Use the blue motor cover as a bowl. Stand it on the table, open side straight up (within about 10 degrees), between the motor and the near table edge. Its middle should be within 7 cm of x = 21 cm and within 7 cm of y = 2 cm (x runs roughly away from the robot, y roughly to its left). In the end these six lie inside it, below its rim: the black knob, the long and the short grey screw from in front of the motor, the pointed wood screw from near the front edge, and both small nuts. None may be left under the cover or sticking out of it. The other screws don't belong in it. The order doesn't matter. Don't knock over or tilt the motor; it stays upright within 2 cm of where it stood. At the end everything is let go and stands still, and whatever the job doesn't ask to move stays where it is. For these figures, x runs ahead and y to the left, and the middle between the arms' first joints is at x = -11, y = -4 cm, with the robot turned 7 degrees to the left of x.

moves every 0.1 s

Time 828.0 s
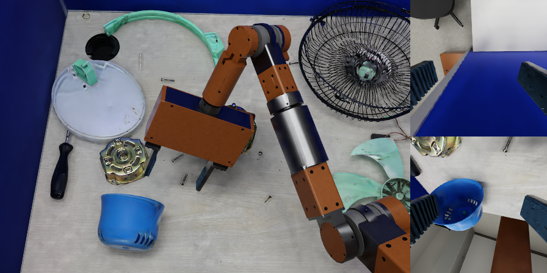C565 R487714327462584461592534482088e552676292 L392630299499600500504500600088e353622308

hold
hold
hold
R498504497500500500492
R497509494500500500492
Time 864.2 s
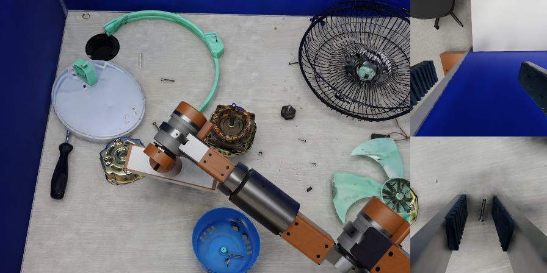C565 R491738337507596526597500475027e556685287 L392630299499600500504500600088e353622308

R500504499
R500501500500500501474
R500499500500500501474e504498505
R501499500500500500484e503497505
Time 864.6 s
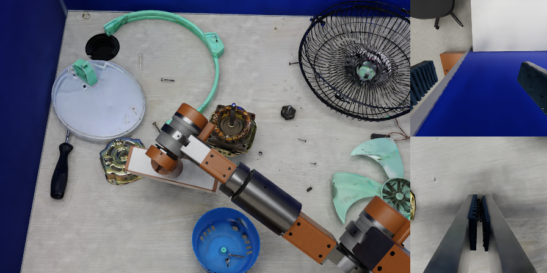C565 R491738337506596526597501475004e557685287 L392630299499600500504500600088e353622308

R501499501
R500495499
R500490497
R499489497
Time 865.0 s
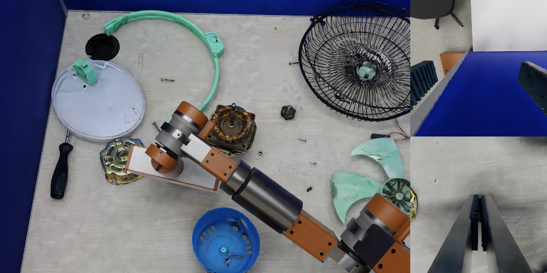C565 R492736336507596526597500475003e557684288 L392630299499600500504500600088e353622308

R499490498
R499494499
hold
hold
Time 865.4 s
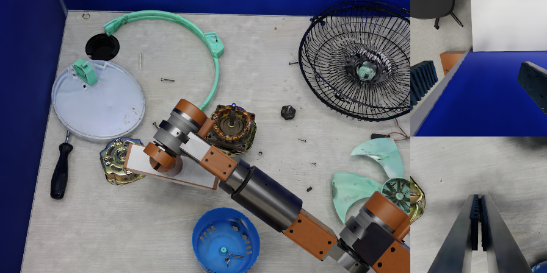C565 R492734336506596527597500475003e556684288 L392630299499600500504500600088e353622308

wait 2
R499497495499502501499e499502497
R497488483498508505499e497506490
R496477469497515509499e494512480
R501470461495522512499e491515472
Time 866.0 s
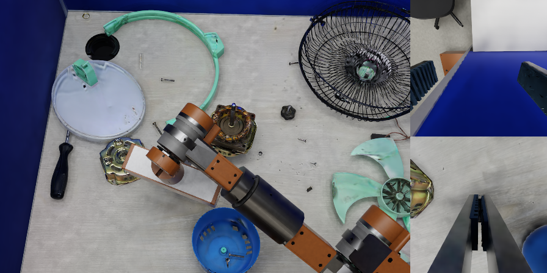C565 R491726327502597523590508458003e554687282 L392630299499600500504500600088e353622308

R508466458493529514499e490516467
R517466459492533513499e489515464
R523470461490534512499e490513465
R525477465490532511499e492511468
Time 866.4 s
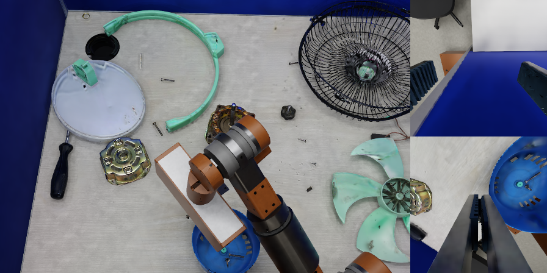C565 R499712309492599512556515418003e550693269 L392630299499600500504500600088e353622308

R522485473492526508499e494508475
R514492483494516505499e496504485
R505497494498505502499e498501494
hold
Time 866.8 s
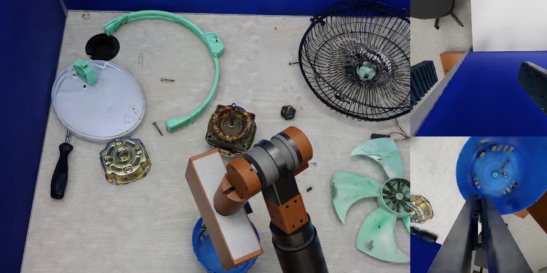C565 R504709303488599508537512408003e549695262 L392630299499600500504500600088e353622308

hold
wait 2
R504525497497504497499e507508491
R514572487493511490499e521522472
R518582479492511488499e524524467
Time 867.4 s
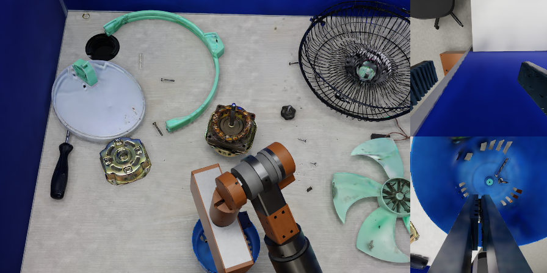C565 R507727300497600503529503404003e552699256 L392630299499600500504500600088e353622308

R511541485495505494499e512511483
R503508496
hold
hold
hold
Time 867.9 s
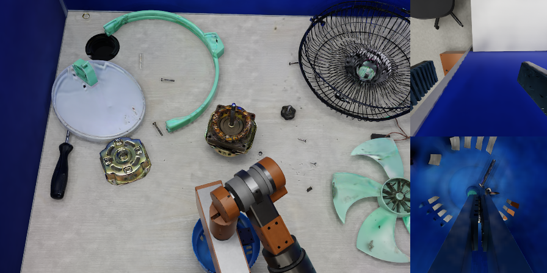C565 R509734297500600500527500404003e555702252 L392630299499600500504500600088e353622308

R500498500500500500523
R500497500500500500523
R500498500500500500515
hold
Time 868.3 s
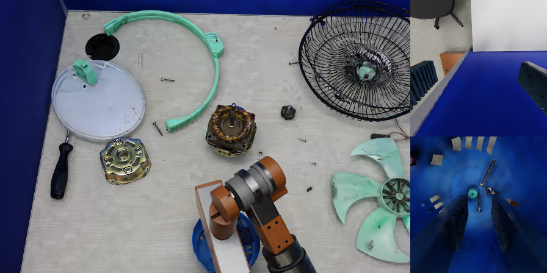C565 R509733297500600500527500404025e555702253 L392630299499600500504500600088e353622308

hold
hold
R503493503500503500500e500498506
R511476510500511499500e497493519
R517457516500519498500e495486532
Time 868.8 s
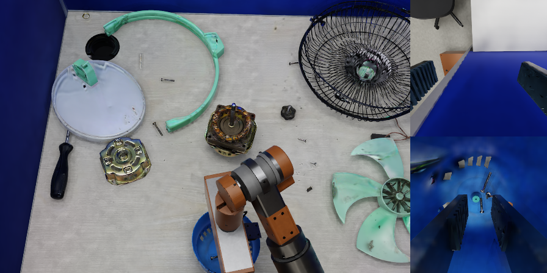C565 R512726300502600499514499401025e554700258 L392630299499600500504500600088e353622308

R519448516500523498500e494482538
R517452513501521499500e494482534
R511469508501513500500e497488521
R504488503501505500500e499495509
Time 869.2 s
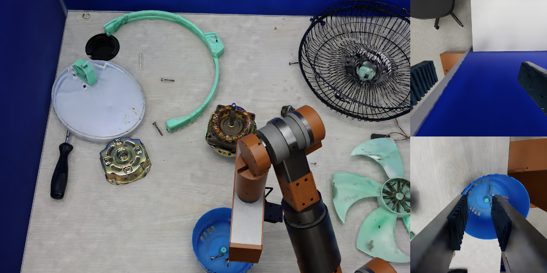C565 R519709304503600499489499401025e553694270 L392630299499600500504500600088e353622308

R500498501
hold
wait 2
R502503510500501500500e503499505
R506514536500506500500e510498515
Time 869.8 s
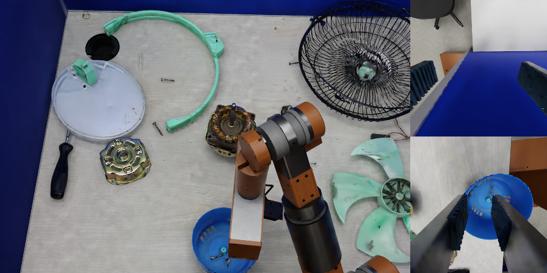C565 R519711308503600499486499401025e554693272 L392630299499600500504500600088e353622308

R514526564500512500500e519495526
R523533580500515500500e524492532
R528532580501516501500e525490533
R527527565501514502500e523491527
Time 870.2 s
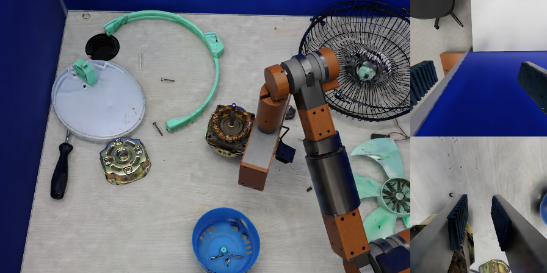C565 R529724340501600500465501406025e563690283 L392630299499600500504500600088e353622308

R520516540500509501500e515493517
R509505515500504500500e505497507
R501501502
hold
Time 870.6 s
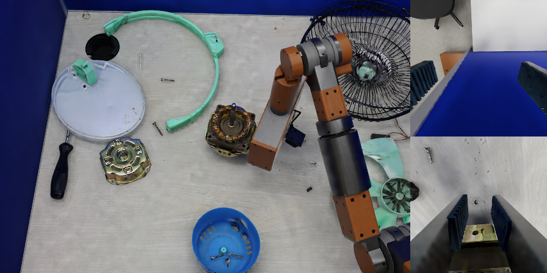C565 R533727347501600500459500409025e566689287 L392630299499600500504500600088e353622308

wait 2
R499505501
R498511501
R499513500
R499513500499499501500
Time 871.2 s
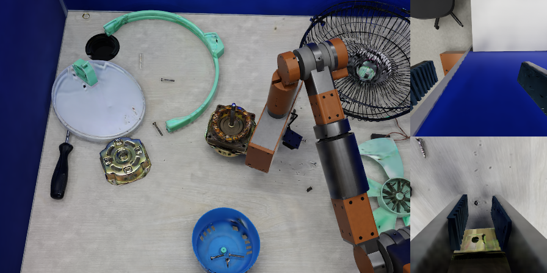C565 R532731348500600501460501408025e566690286 L392630299499600500504500600088e353622308

R499513501
R499512502
R498512502
R499512503
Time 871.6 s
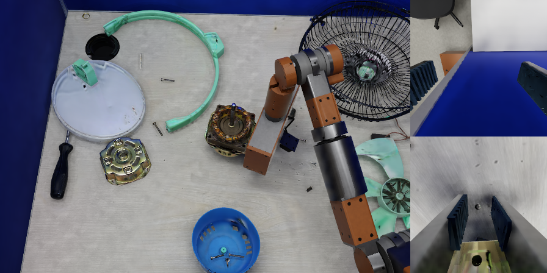C565 R532736349500600500460500408025e567690285 L392630299499600500504500600088e353622308

R499510502
R499507501
R500505501
R500504500
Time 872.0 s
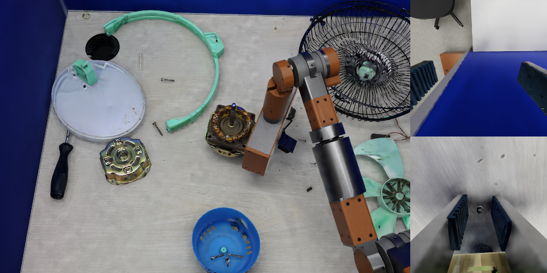C565 R531739349500600500460500408025e567691285 L392630299499600500504500600088e353622308

R500501500500500499476
R500498500500500499476
R500498500500500500486
R500499500500500500494
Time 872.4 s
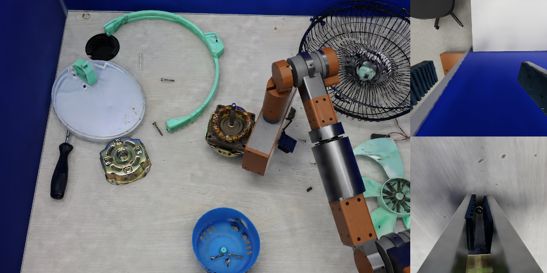C565 R531739349500600500460500408007e567690285 L392630299499600500504500600088e353622308

R501494499500500500494
R501489498500500500494
R501488498
R501488498
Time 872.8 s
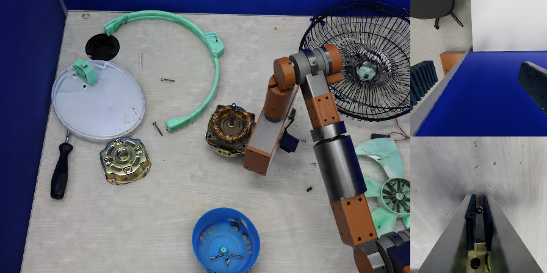C565 R532735348500600500460500408007e567690285 L392630299499600500504500600088e353622308

R501488498
R501488498
R500488499
R500487500
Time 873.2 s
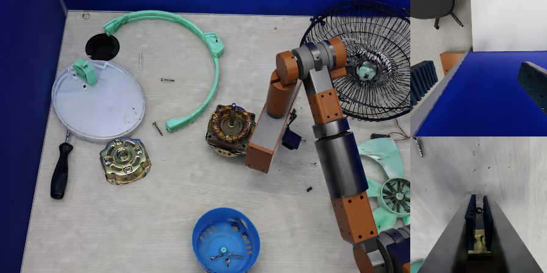C565 R532730347501600500460500408007e566689287 L392630299499600500504500600088e353622308

R501487500
R500488500
R500488500
R500487501
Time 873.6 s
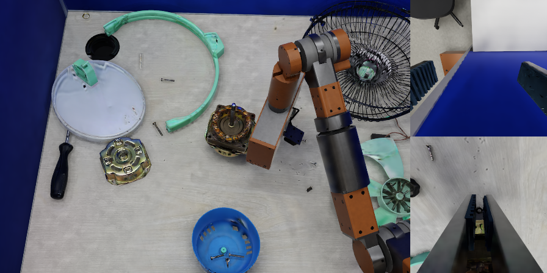C565 R532725347501600500460500408007e566688288 L392630299499600500504500600088e353622308

R500492501
hold
hold
hold
R495499492501499499494e497503495
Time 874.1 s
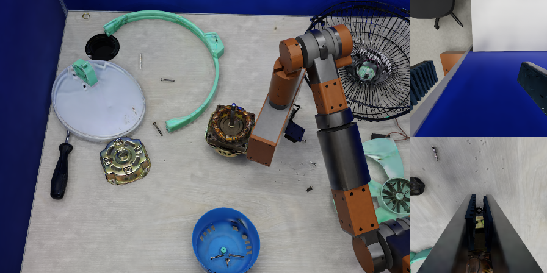C565 R532723347501600500460501408007e565687288 L392630299499600500504500600088e353622308

R482494470502495497494e489507485
R467487445503491495494e479511473
R460482429505490495494e473511466
R461479424506489496494e474510464
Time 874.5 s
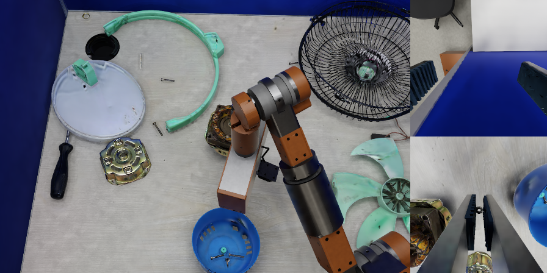C565 R518716323507600506472508404007e557691278 L392630299499600500504500600088e353622308

R469480433505490498494e478507468
R481487457504494500494e486504479
R493495484e495502492
R499499497
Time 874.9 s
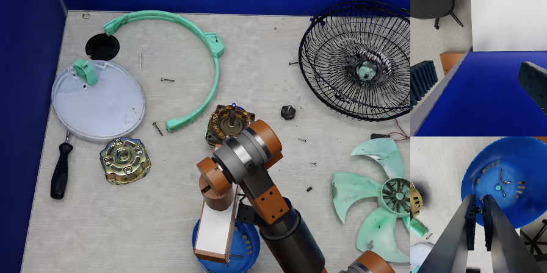C565 R511712307508599511480513403007e551693269 L392630299499600500504500600088e353622308

hold
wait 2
R498514497498499502494e503506491
R495544486493496504494e509520469
R496565474489495505494e513527452
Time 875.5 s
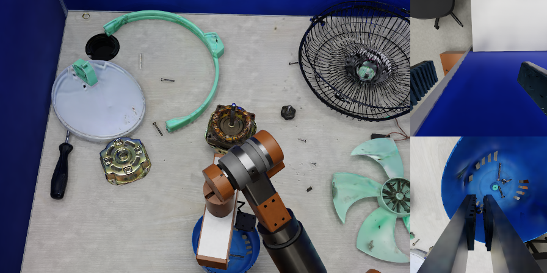C565 R509723304503600506483507402007e553697263 L392630299499600500504500600088e353622308

R498554474491497505494e511520459
R501524486496499502494e506509481
R501505496
hold
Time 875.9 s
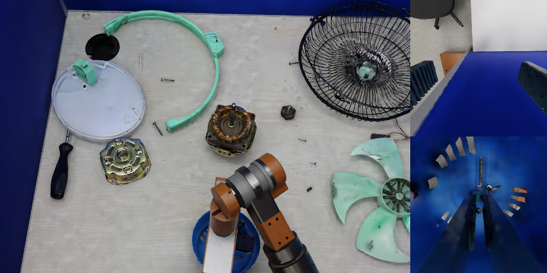C565 R509734299500600500484500401007e555702254 L392630299499600500504500600088e353622308

hold
hold
R500498500500500500536
R500497500500500500536
R499498500500500500527
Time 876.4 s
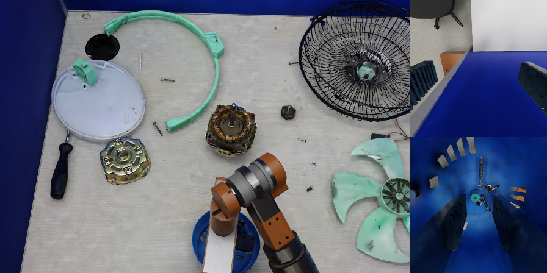C565 R509733299500600500485500401034e555702254 L392630299499600500504500600088e353622308

R500499500500500500515
hold
hold
hold
R502487502501500499500e493495504
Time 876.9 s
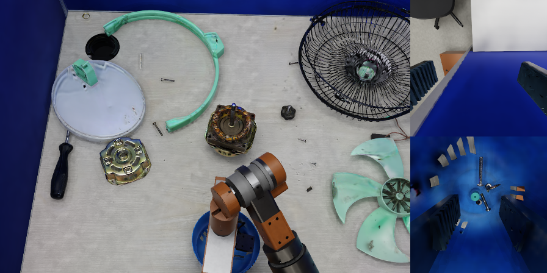C565 R509732299500600500485500401042e554701255 L392630299499600500504500600088e353622308

R506457503502502496500e480485513
R507437500502504496500e470476519
R503449498501504498500e476480514
R500478499e489491506
